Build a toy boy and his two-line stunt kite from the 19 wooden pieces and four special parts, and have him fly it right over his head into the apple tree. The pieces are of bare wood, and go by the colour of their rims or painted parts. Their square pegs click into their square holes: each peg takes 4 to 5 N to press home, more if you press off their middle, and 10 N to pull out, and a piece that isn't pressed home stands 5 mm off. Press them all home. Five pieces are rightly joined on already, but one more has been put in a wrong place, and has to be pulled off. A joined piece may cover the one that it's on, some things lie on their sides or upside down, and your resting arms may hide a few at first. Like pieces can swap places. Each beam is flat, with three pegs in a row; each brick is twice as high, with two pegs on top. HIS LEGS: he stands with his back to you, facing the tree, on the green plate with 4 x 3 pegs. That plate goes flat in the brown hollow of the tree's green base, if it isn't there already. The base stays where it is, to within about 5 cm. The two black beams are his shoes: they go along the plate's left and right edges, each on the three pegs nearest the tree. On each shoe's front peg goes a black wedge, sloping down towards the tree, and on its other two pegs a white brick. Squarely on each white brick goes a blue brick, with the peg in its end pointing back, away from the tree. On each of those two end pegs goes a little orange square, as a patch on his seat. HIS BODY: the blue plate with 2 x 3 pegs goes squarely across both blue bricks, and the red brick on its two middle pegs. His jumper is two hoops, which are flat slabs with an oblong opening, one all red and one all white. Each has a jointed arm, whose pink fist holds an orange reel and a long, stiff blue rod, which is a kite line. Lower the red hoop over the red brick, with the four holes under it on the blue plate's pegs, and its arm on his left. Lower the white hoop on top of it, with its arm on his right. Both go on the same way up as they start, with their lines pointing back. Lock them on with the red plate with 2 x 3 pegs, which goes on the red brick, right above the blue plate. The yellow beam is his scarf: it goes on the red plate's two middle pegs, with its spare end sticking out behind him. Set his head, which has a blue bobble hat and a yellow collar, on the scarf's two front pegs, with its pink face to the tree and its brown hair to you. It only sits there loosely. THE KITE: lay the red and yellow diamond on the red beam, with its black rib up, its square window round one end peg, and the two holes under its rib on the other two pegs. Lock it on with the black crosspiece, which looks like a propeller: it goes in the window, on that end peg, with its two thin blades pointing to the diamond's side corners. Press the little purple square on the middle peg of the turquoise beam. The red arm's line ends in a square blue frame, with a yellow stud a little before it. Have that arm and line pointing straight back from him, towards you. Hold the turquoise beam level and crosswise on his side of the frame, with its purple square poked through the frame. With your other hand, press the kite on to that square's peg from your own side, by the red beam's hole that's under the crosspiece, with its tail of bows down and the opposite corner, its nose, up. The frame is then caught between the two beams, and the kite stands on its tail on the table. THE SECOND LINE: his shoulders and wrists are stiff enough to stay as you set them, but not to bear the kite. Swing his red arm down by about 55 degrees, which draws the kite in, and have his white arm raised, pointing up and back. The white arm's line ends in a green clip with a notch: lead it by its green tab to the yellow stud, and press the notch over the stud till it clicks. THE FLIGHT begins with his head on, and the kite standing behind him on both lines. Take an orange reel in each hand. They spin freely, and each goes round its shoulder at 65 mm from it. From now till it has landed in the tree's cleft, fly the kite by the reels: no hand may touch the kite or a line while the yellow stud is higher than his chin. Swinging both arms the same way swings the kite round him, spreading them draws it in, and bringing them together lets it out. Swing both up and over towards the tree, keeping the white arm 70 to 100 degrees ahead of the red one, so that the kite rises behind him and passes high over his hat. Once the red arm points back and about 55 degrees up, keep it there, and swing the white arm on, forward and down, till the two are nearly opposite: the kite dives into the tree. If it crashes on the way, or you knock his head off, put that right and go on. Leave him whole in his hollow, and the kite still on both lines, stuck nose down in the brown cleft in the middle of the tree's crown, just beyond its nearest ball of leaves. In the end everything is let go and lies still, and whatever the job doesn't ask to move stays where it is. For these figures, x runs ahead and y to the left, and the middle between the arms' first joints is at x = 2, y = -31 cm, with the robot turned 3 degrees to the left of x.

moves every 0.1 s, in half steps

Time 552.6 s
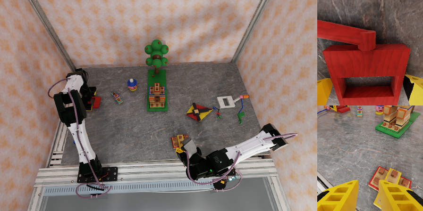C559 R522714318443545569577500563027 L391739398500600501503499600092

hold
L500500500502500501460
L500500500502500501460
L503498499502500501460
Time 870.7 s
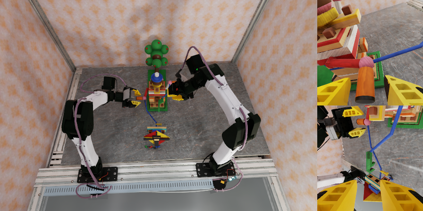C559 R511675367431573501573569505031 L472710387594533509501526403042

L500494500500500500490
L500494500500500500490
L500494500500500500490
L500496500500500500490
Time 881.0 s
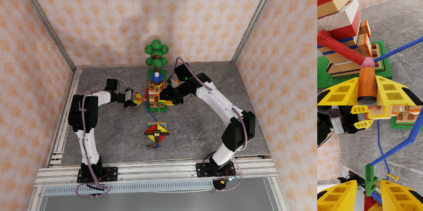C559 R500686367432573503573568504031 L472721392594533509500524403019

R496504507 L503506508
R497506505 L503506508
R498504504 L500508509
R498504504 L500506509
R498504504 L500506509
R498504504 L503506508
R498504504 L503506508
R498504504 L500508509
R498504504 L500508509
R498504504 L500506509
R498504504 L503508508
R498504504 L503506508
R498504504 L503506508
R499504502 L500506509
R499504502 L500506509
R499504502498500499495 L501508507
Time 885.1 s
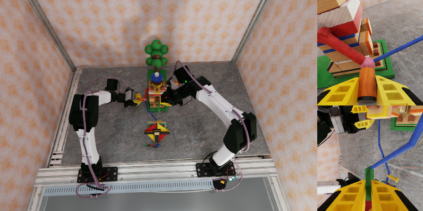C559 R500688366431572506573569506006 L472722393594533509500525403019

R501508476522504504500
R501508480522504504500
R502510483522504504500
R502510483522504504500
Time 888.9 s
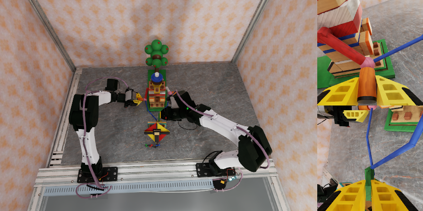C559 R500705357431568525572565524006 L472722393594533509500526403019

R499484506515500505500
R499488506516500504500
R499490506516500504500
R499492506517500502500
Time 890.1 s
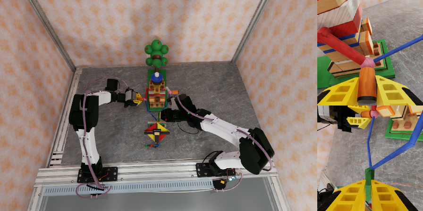C559 R499706358429563533571564529006 L472722393594533509500526403019

R501508503504496493500
R499514502502496492500
R499518502500496491500
R501516503500496491500
R501516503500496491500
R499516502500496491500
R499516502500496491500
R501516503500496491500
R501518503500496491500
R499516502500496491500
R499516502500496491500
R501516503500496491500
R501516503500496491500
R499516502500496491500
R499518502500496491500
R501518503500496491500
R506522505500500491505
R511526505497504492500
R517536506497506487500
R523544507496508485500
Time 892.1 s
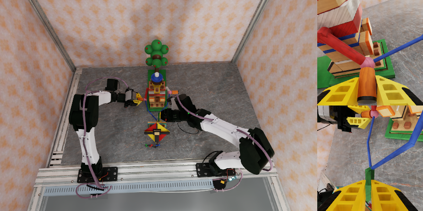C559 R500706358429562533571564529006 L472722393594533509500526403019

R528548507496508482500
R529550505495510479500
R527548504494508481500
R527546504494508481500
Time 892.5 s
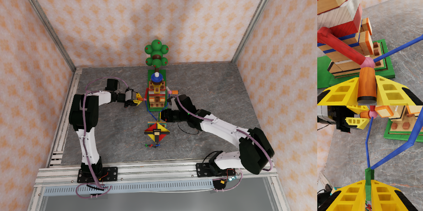C559 R500706358430563534571564530006 L472722393594533509500526403019

R520536505494506486500
R512524504496504491500
R504512502497500496500
R497502501497498501500
hold
R497502501
R498502504
R496502503
R497502501
R498502504
R498502504
R498502504
R498502504
R498502504
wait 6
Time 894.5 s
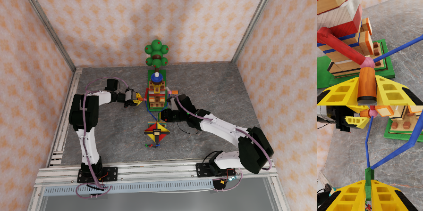C559 R499707358430563533571564530006 L472722393594533509500526403019

hold
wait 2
R508514502498504495500
R519530507497506487500
R527542509496510482500
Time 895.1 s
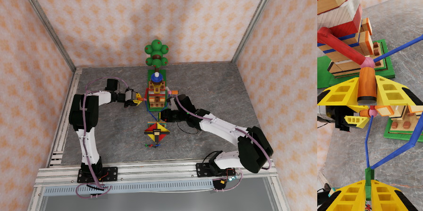C559 R499708358430563533571563531006 L472722393594533509500526403019

R536554509494512477500
R541556507494516477500
R546560507493516474500
R546560507493516474500
R544560506493516474500
R533544505494512481500
R521528504496508489500
R508512502497506496500
R497496501500502504500
R499496502
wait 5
R499498502499502502517
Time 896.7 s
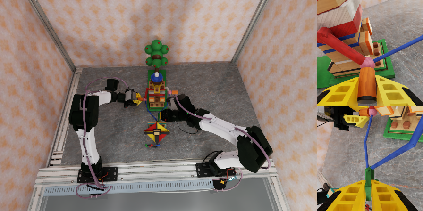C559 R499708358430564532572563530009 L472722393594533509500526403019

R499498502499502502517
R501496503502502501511
R501492503
R503492504506500501500
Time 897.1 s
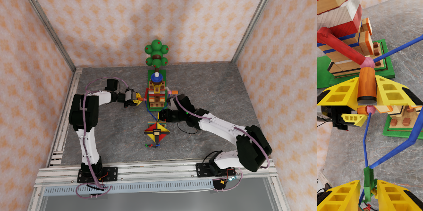C559 R499709358430564531571564528022 L472722393594533509500526403019

R503492504506500501500
R518460496513498502500
R534430490516496504500
R545412487523490503538
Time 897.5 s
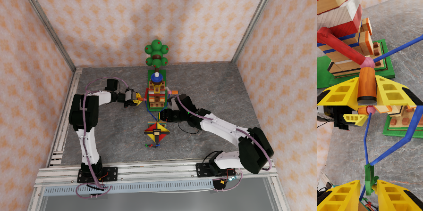C559 R500707357430564531571565528022 L472722393594533509500526403019

R546404487531482500538
R538406490538474495519
R534410490542466492500
R533410487546464489500
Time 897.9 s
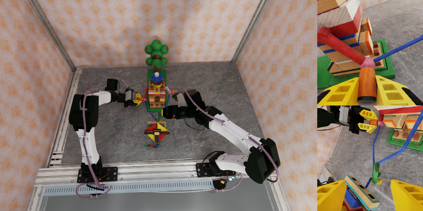C559 R507694357427559533568560543060 L472722393594533509500526403019

R533410483550462489500
R529424486550460489500
R527440491548460488500
R523462503546458487500
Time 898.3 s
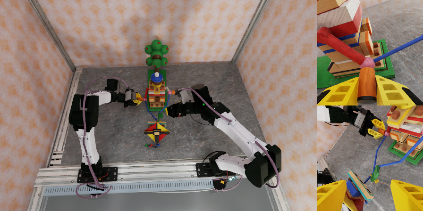C559 R511686357423556531561548563060 L472722393594533509500526403019

R517474511546458487500
R514480516548458488500
R513480515550458489500
R514472516554458491500
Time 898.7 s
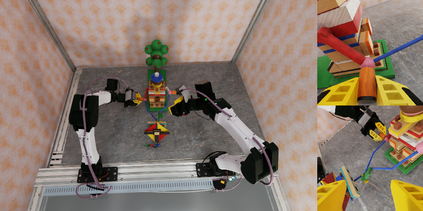C559 R513685361421555528551533580060 L472722393594533509500526403019

R514466516555460494500
R515466519556460495500
R516468517556462495500
R516468517555462496500
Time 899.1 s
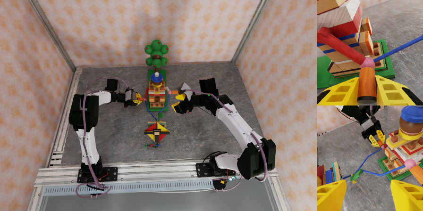C559 R516684365418551527539516591060 L472722393594533509500526403019

R517468515555462496500
R519468516557464497500
R520468514557464497500
R522468513557466497500
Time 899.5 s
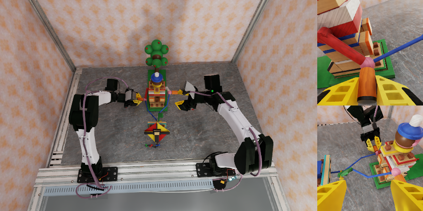C559 R520682369415545526524491597060 L472722393594533509500526403019

R522466513559468498500
R524468514559470498500
R524472514558470500500
R525492526558470500500
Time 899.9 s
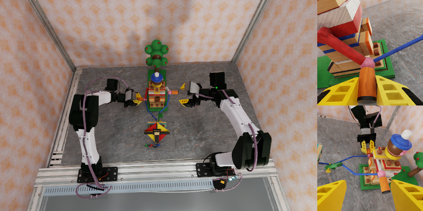C559 R524680373412540526513469594060 L472722393594533509500526403019

R528512534558470500500
R529530541557472502500
R529534541557476502500
R522528529552480503500
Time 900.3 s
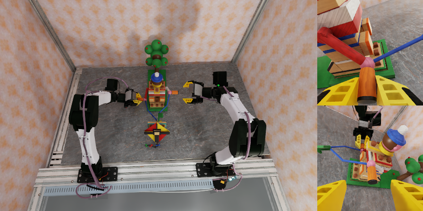C559 R529687381409534524505451587060 L472722393594533509500526403019

R517526520546482503500
R513524515541484503500
R513524515537486503500
R510522512530488502500
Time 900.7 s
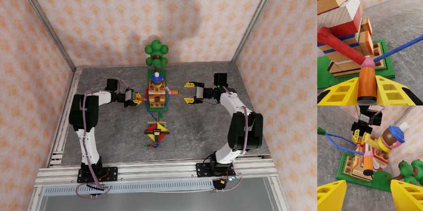C559 R532692385408530524500438578060 L472722393594533509500526403019

R499514506524492501500
R492508503519494503500
R487504500514494503500
R482504500510494503500
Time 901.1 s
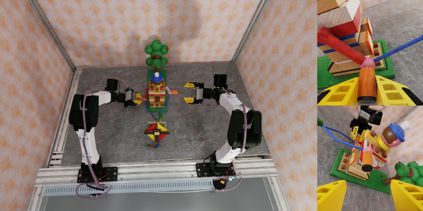C559 R532694387407527526500431573060 L472722393594533509500526403019

R480506499506496501500
R478508496
R481508493
R487508496
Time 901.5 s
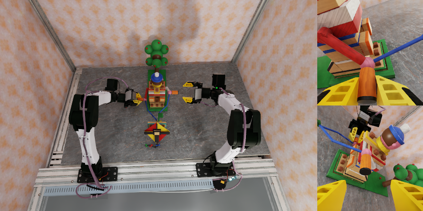C559 R530694387407526525499430571060 L472722393594533509500526403019

R491508496
R492510494
R493510492
R493510492
R493510492
R493510492
R493510492
R493510492
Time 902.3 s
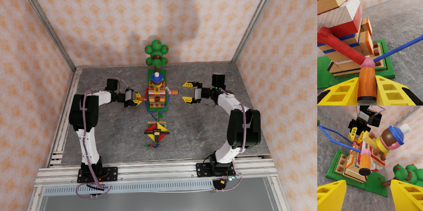C559 R530694387407526525500429571060 L472722393594533509500526403019

R495510493
R497506496
R499504497
R499504497
R499504497
R499504497
R499504497
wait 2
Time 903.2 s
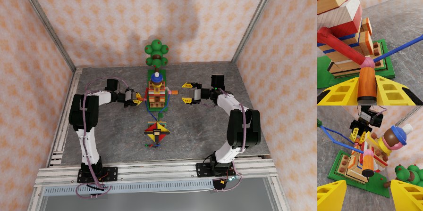C559 R529695387407526524499430572060 L472722393594533509500526403019

hold
hold
hold
R488502501
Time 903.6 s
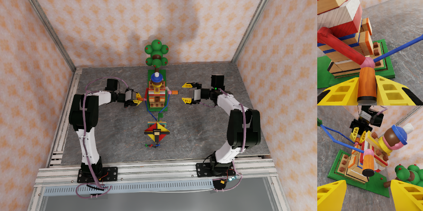C559 R529695387407527524499430571060 L472722393594533509500526403019

R479504503
R470506507
R470504512
R474502516501504503500
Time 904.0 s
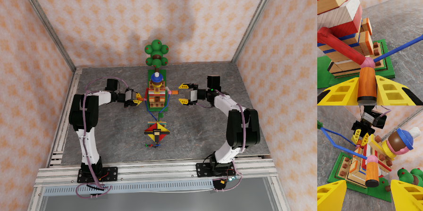C559 R525696386406527523497430571060 L472722393594533509500526403019

R478504518
R480504517
R488500516
R490500515
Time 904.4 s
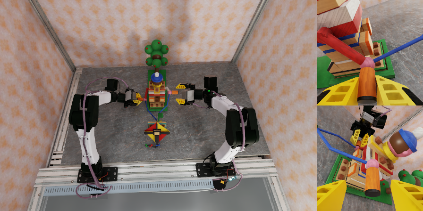C559 R521697387407527523497430571060 L472722393594533509500526403019

R488500514
R485504513
R485504513
R492502512
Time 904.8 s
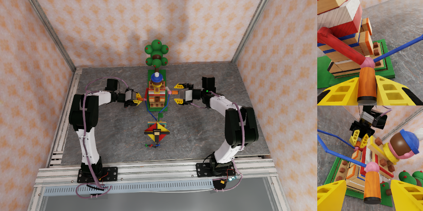C559 R518698387406527523497430571060 L472722393594533509500526403019

R496500512
R500498509
R500500509
R500500509
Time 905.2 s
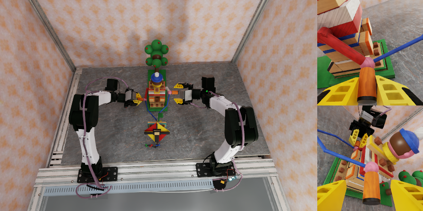C559 R518698388407527524498430571060 L472722393594533509500526403019

R500500509
R501500507
R501500507
R501500507
R501500507
R501500507
R501500507
R500500504
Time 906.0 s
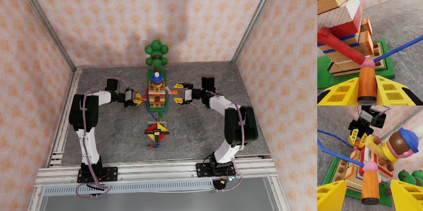C559 R518698388407526524499430571060 L472722393594533509500526403019

hold
hold
hold
R501500503502500501495
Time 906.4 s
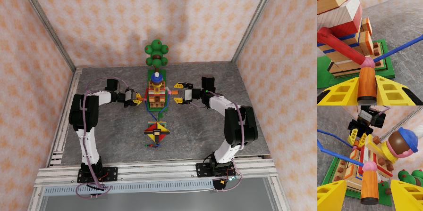C559 R518698389407526525499430571059 L472722393594533509500526403019

R502500501502500501495
R500500500502500501490
R500500500500500500490
R500498500500500500490
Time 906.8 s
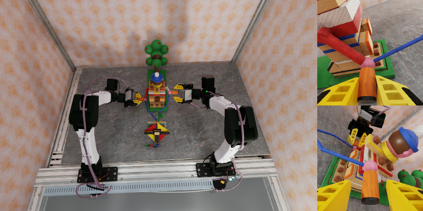C559 R518698388407526525499429571046 L472722393594533509500526403019

R501498503500500500490
R501498503500500500490
R501498503500500500490
R500498500500500500490
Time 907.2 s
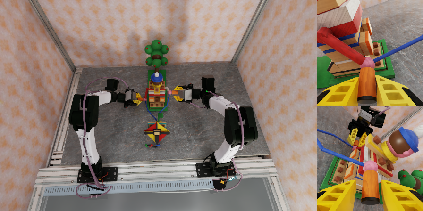C559 R518698388407526525499429571031 L472722393594533509500526403019

R500498500500500500490
R500498500500500500490
R500498500500500500490
R501500498497498501490
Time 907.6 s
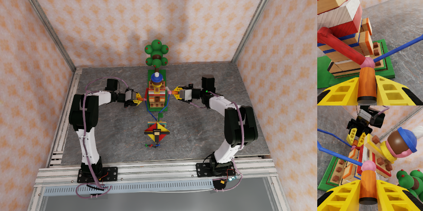C559 R518698389407526525499428570020 L472722393594533509500526403019

R501500498497498501491
R501500498497498501495
R501500498497498501495
R501500498497498501495
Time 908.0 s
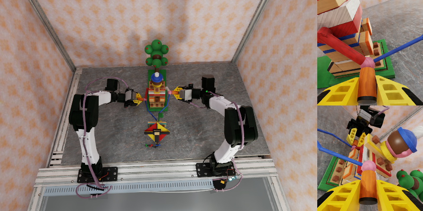C559 R518698389407526525499428570019 L472722393594533509500526403019

R501500498497498501505
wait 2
R498490504500498500500 L495484493503500499500
R498480508 L490468484504498500500
R498474513 L491464478501498498500
R500468518505498498500 L493462474499498497500
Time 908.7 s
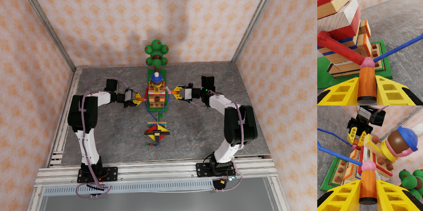C559 R518698389407527523499432573019 L472721391594534510501526403019

R500464522510498498500 L495462479
R500460527514500498500 L496462480
R499458529518500500500 L496460480
R500460531518500500500 L496458480
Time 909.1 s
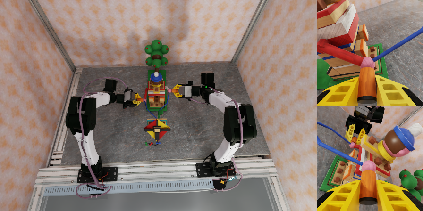C559 R518695391406528522498434575019 L472718389594533510501526403019

R499460533518500500500 L496456482
R501462534518500500500 L497458483
R501466534515500501500 L497452487
R501468534515500501500 L500448491504500497500
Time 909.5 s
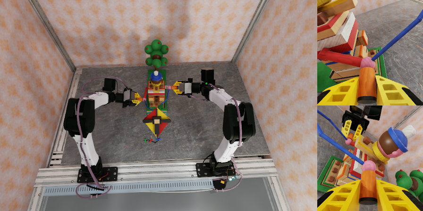C559 R517693394406528522498433574019 L472715388594533511501527404019

R502472537515500501500 L499446493
R502474537515500501500 L499446493
R502478537513502500500 L499446493
R503480535512502499500 L500446496
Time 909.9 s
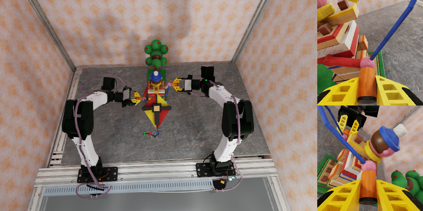C559 R517691398406526522498432573019 L472711387594533511502527404019

R503484535512502499500 L499446497
R502486537512502499500 L500444500
R504490538512502499500 L501442503
R504492538510502498500 L500440504
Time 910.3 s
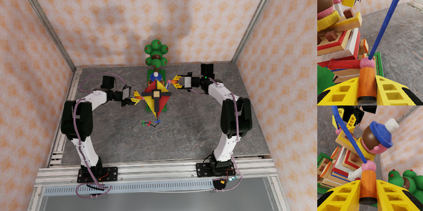C559 R517690402406526522498431572019 L472708387594534510502525403019

R503494535510502498500 L499440506505500498500
R504496533510502498500 L500440509506500496500
R504498533508502497500 L500440509511502496500
R504500533508502497500 L499438511514502498500
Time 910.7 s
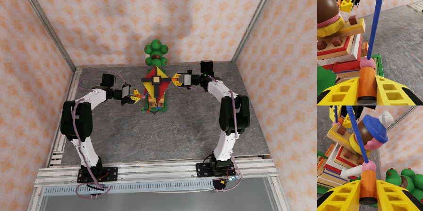C559 R517690406406526522498431572019 L472705387594534510502523403019

R504504533508502497500 L499454515510502498500
R503506530508502497500 L499470520505502498500
R502504532512502499500 L498470521507502499500
R503502535514502498500 L500470522507502499500
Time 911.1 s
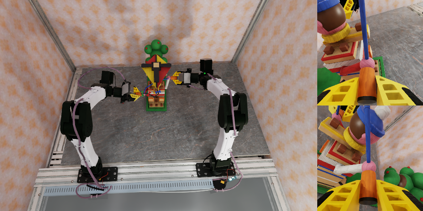C559 R517691410406525522498430572019 L472701389594534510502524403019

R503504535514502498500 L499472524505502498500
R502506532514502498500 L499476524
R503508530514502498500 L499478524
R504510529513502497500 L498478526
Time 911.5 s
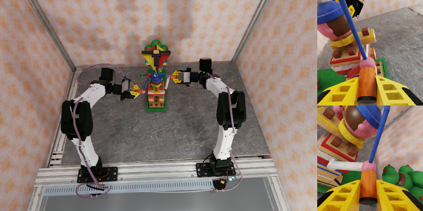C559 R517693413406525523498429571019 L472698391593534510502524403019

R502514528510502498500 L499478529505504498500
R502516528510502498500 L499480529505504498500
R503516526510502498500 L499484524506502496500
R502518523510502498500 L498492517506502496500
